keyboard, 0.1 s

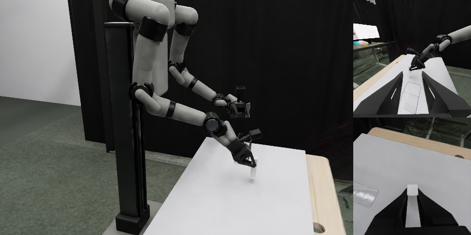R 300 564 1015, 70 71 -1, -1 0 -100, 20. L 293 432 1214, -1 0 -100, -100 1 1, 44. Base. Camera 644, 0 34 94, 100 0 0

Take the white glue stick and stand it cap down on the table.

R> f2 x3
